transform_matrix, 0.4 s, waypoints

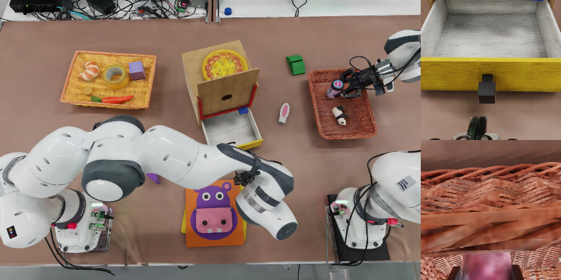R 508 -542 48, -3 71 -70, -100 -3 2, 48. L 151 -104 69, 71 23 -67, 30 -95 -1, 0. Camera -98 23 1034, 35 0 -94, -1 -100 -1
right matrix: 0.003 -0.999 -0.035 0.508 -0.703 -0.027 0.711 -0.542 -0.711 0.022 -0.703 0.048; gripper: 0.048
left matrix: 0.642 0.296 0.707 0.151 0.189 -0.955 0.229 -0.104 0.743 -0.013 -0.669 0.069; gripper: 0.000

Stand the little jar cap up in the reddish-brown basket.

right matrix: 0.014 -1.000 -0.008 0.522 -0.715 -0.015 0.699 -0.543 -0.699 -0.004 -0.715 0.045; gripper: 0.009
left matrix: 0.616 0.275 0.738 0.151 0.174 -0.961 0.213 -0.110 0.768 -0.002 -0.640 0.071
